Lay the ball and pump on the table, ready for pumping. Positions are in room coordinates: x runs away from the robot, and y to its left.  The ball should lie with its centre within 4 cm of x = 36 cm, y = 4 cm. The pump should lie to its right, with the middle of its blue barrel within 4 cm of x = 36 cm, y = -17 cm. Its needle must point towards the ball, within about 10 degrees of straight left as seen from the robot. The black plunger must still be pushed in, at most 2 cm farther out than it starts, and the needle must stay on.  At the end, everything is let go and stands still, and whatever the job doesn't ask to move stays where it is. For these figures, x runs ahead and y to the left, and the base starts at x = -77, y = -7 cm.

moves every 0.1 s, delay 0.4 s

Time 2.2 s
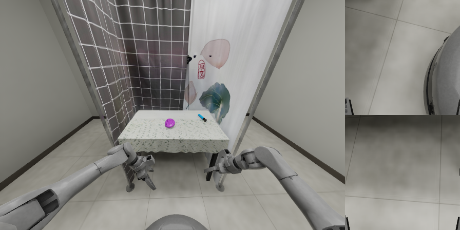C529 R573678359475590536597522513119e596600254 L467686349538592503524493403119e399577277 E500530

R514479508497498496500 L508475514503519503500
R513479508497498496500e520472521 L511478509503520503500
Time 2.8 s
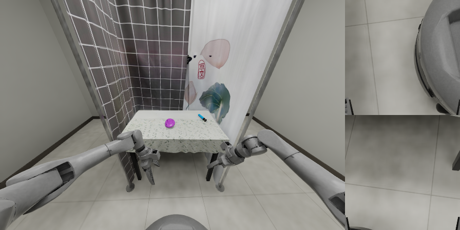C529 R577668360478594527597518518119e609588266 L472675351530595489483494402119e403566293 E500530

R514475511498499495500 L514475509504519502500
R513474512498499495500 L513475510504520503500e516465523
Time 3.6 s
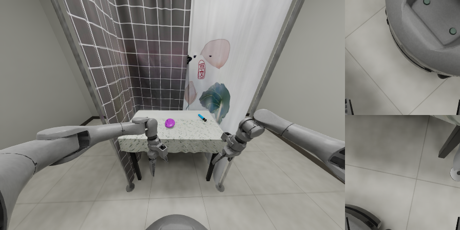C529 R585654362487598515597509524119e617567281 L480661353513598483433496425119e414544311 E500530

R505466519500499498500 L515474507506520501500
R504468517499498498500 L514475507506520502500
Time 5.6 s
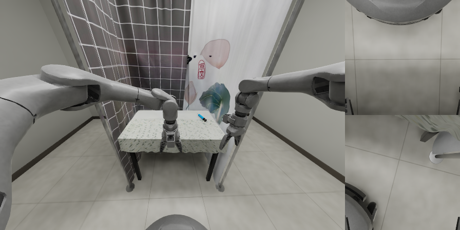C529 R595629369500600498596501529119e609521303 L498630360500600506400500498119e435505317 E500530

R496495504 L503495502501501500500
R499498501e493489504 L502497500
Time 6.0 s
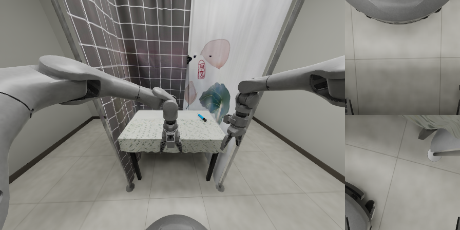C529 R596629369501600498596500529119e608517304 L498629360500600507400500499119e437501316 E500530

R500497503 L502495501
R503499500 L502496501
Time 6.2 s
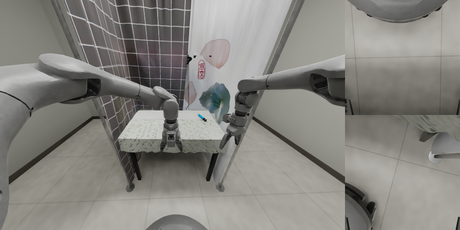C529 R596628369501600497596500529119e607517304 L498629361500600507400500499119e438500316 E500530

R503499500e494487502 L501498501
R504500499e492485502 L501498500
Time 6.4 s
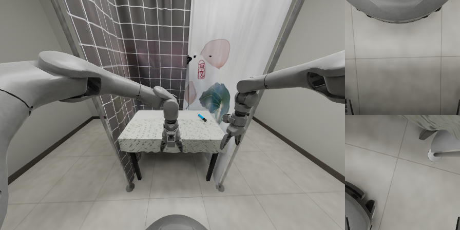C529 R595628369501600497596500529119e606515304 L499629360500600507400500500119e439499316 E500530

R499496505 L501498499e504494498
Le504495498
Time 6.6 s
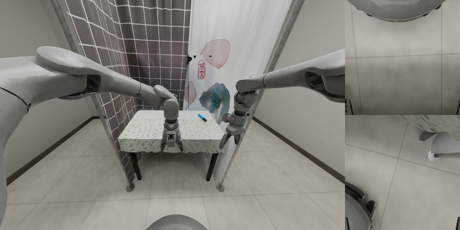C529 R595627370501600497596500529119e606514305 L499628360500600508400500501119e440497315 E500530

R502500499
R503500499
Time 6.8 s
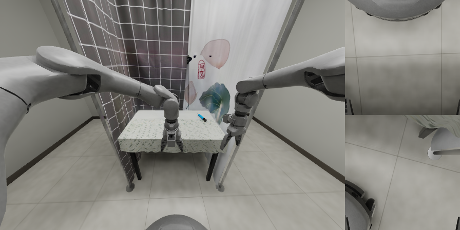C529 R596628369501600497596500529119e605513305 L499627361500600509400500501119e440497315 E500530

hold
hold
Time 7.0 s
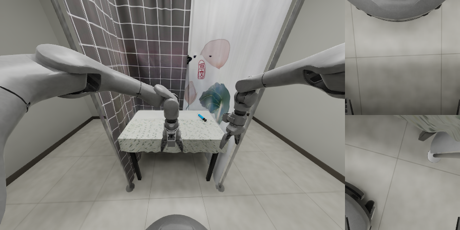C529 R595627370501600497596499529119e604511305 L499627361500600508400500501119e440497315 E500530

hold
B505500500
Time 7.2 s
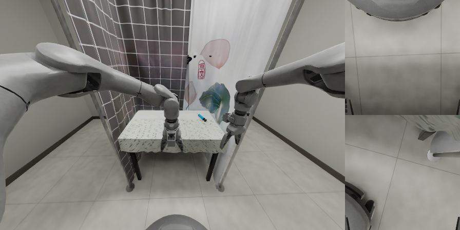C529 R596627370501600497596499529119e604511305 L499627361500600509400500501119e441496315 E500530

B510501500
B515501500
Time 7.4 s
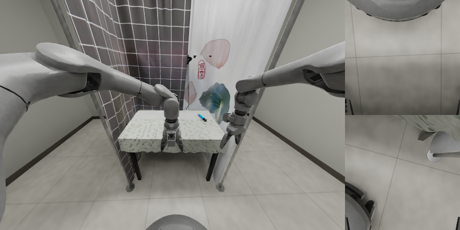C529 R596627370501600497596499529119e604511305 L499627361500600508400500501119e441496315 E500530

B519501501
B521502501
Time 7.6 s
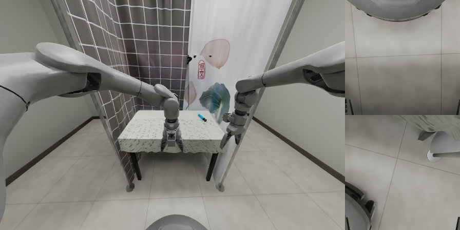C529 R596627370501600497596499529119e604510305 L499627361500600508400500501119e441496315 E500530

B522502500
B522502500
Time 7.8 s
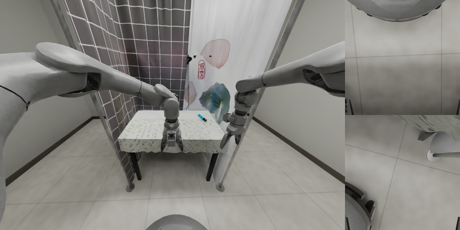C529 R596627370501600497596499529119e604510305 L499627361500600508400500501119e441496315 E500530

B522502500
B522503500
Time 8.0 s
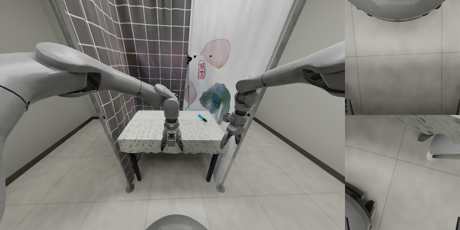C529 R597628371501600497596499529119e605511307 L501628362500600508400500501119e442497316 E500530

B522503500
B522503500
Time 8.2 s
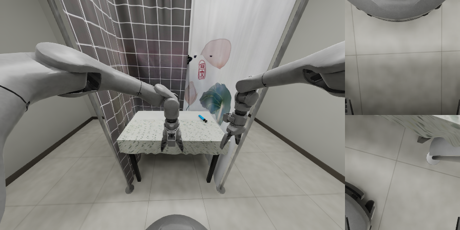C529 R598631373501600497596499529119e607514308 L502631363500600508400500501119e444500317 E500530

B522503500
B522503500
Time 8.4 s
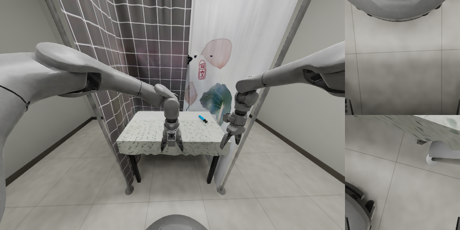C529 R595628371501600497596499530119e604511306 L499628361500600508400500501119e441497315 E500530

B522503500
B522503500
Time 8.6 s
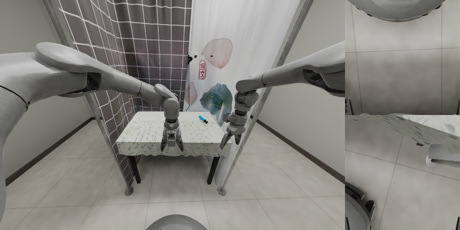C529 R595631373501600497595499530119e604514308 L499631363500600508400500500119e441500316 E500530

B522503500
B522503500
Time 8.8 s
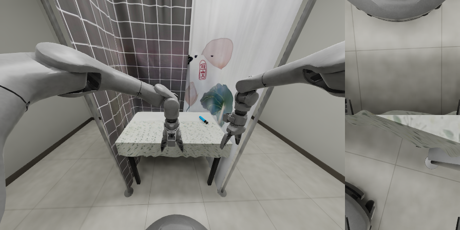C528 R595628374501600497596499529119e603511309 L498628365500600508400500501119e440497319 E500530

B522503500
B522503500
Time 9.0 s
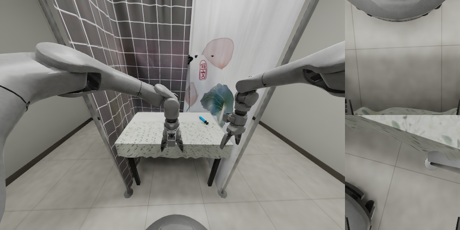C529 R595628370501600497596499529119e603511305 L498628361500600508400500501119e440497315 E500530

B522503500
B522503500
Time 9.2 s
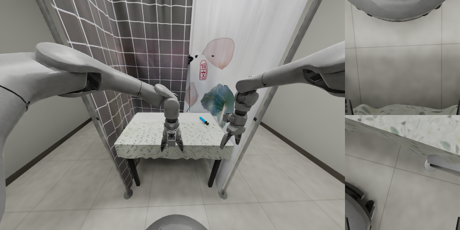C529 R593629371501600497596499529119e601512306 L496629362500600508400500501119e438498316 E500530

B522503500
B522503500
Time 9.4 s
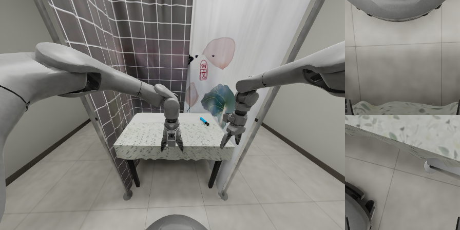C528 R597626372501600497595499530119e606510308 L501626362500600508400500500119e443495316 E500530

B522503500
B522503500
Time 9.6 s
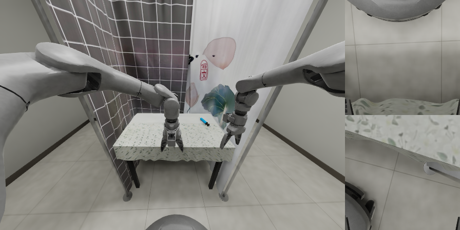C528 R593627372501600497596499529119e602510307 L497627362500600508400500501119e439496316 E500530

B522503500
B522503500
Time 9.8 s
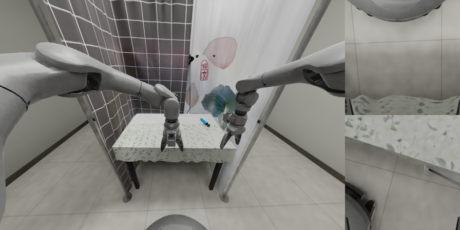C529 R593626371501600497596500529119e601509306 L496626361500600508400500501119e438495316 E500530

B522503500
B522503500
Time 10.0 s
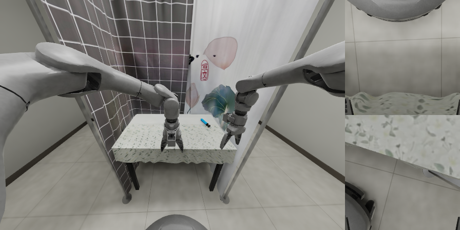C529 R594629373501600497596500529119e602512308 L497628363500600508400500501119e439498317 E500530

B522503500
B522503500
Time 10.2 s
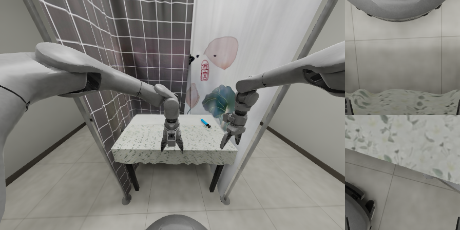C529 R596628372501600497596500530119e605511307 L500628362500600508400500501119e442497316 E500530

B522503500
B522503500
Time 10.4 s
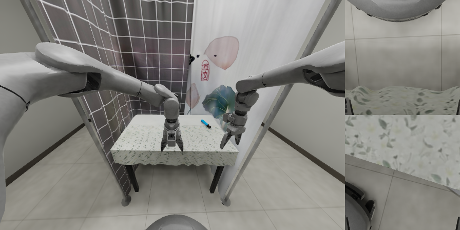C529 R598627368501600497596500530119e607510303 L501627358500600508400500501119e443496312 E500530

B522503500
B522503500
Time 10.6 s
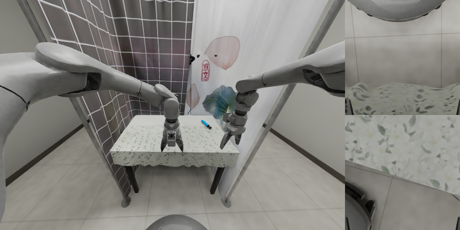C529 R594629369501600497596500529119e602512304 L498629360500600508400500502119e439498314 E500530

B522503500
B522503500
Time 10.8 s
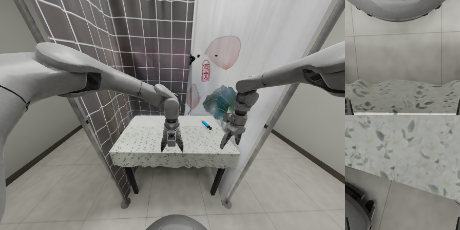C529 R594627372501600497596500529119e602510307 L497627363500600508400500501119e439496317 E500530

B522503500
B522503500
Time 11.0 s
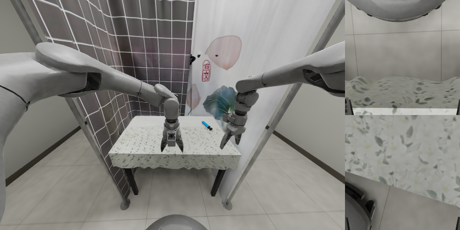C528 R596626373501600497595500530119e605510308 L499626363500600508400500500119e441495316 E500530

B522503500
B522503500
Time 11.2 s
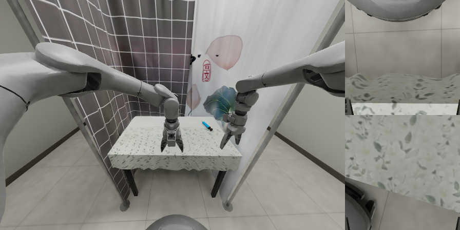C530 R596628369501600497596500528119e604511305 L499628361500600508400500502119e441497315 E500530

B522503500
B522503500
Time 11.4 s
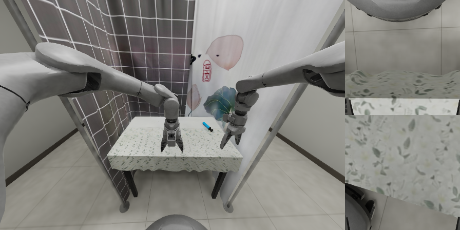C528 R596628374501600497596500530119e605511310 L500628365500600508400500501119e442497318 E500530

B522503500
B522503500
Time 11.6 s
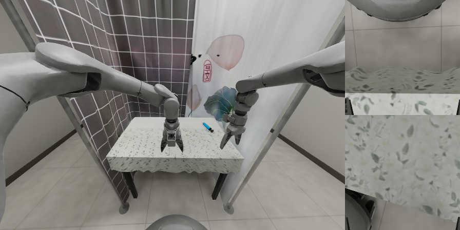C529 R595629370501600497596500528119e603512305 L498629361500600508400500502119e440498316 E500530

B522503500
B522503500
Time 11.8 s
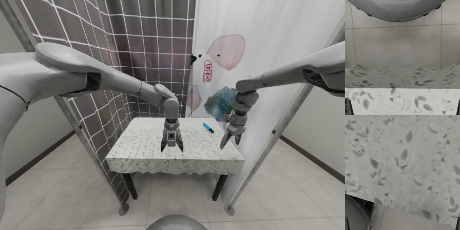C529 R595627370501600497596500529119e603510305 L498627361500600508400500502119e440496316 E500530

B522503500
B522503500
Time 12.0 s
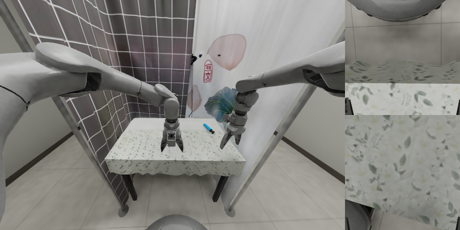C528 R595626372501600497596500529119e603510307 L498626362500600508400500501119e440495316 E500530

B522503500
B522503500
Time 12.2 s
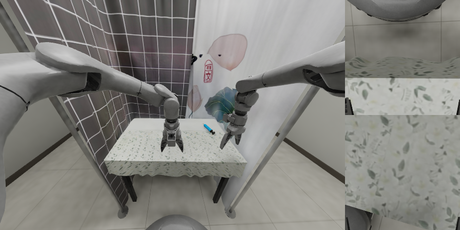C529 R596628373501600497595500530119e605511308 L500628363500600508400500500119e442497316 E500530

B522503500
B522503500
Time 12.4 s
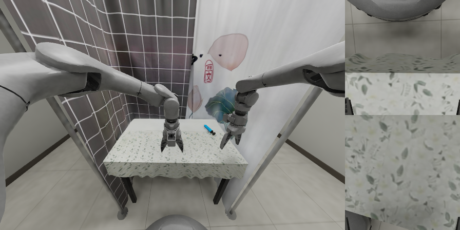C529 R598631374501600497596500529119e607514309 L502630364500600508400500501119e444499318 E500530

B522503500
B522503500
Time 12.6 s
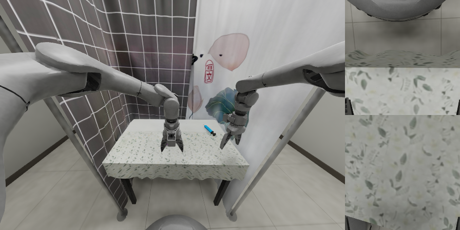C529 R595632371501600497596500529119e604515306 L499632361500600508400500501119e441501315 E500530

B522503500
B522503500
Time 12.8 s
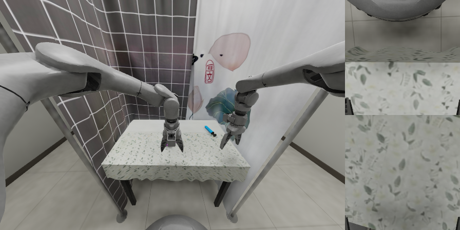C529 R595628371501600497595500530119e604511306 L499628361500600508400500500119e441497315 E500530

B522503500
B522503500
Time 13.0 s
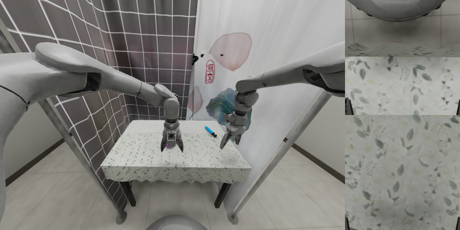C529 R597627369501600497596500529119e605510305 L500627360500600508400500501119e442496314 E500530

B522503500
B522503500
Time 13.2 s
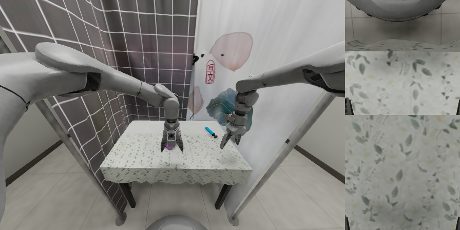C529 R594628371501600497595500531119e603511306 L498628360500600508400500500119e440497313 E500530

B522503500
B522503500
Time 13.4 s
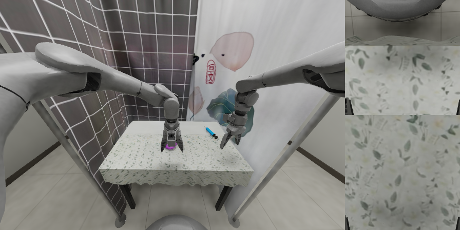C529 R596629373501600497596500529119e605512308 L500629363500600508400500501119e442498317 E500530

B522503500
B522503500
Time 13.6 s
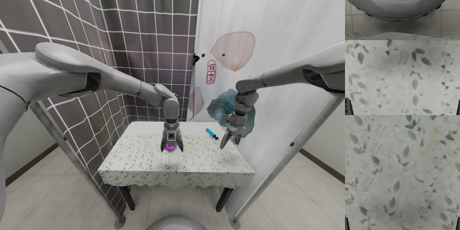C529 R594628370501600497596500529119e603511305 L498628360500600508400500501119e440497314 E500530

B522503500
B522503500
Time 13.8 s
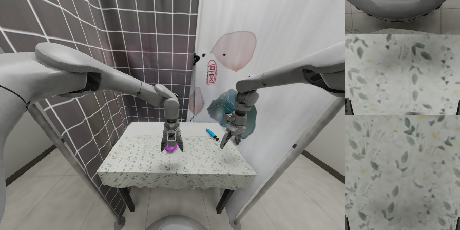C528 R589628369501600497596500528119e597512304 L493628361500600508400500502119e434497316 E500530

B523503500
B522503500
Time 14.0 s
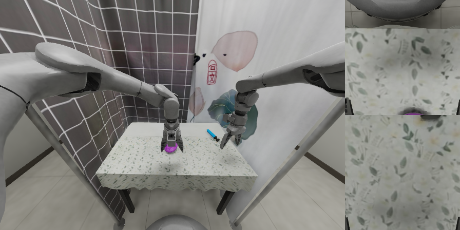C528 R594628374501600497595500530119e603511309 L498627363500600508400500500119e440497317 E500530

B522503500
B522503500
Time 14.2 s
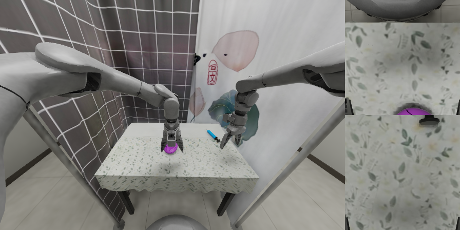C529 R597630372501600497596500528119e605514307 L500630363500600508400500502119e442499317 E500530

B522503500
B522503500
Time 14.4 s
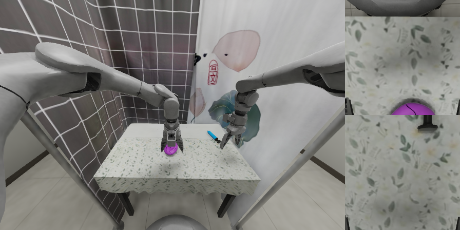C529 R593629371501600497596500529119e601512306 L496629362500600508400500501119e438498316 E500530

B522503501
B522503500
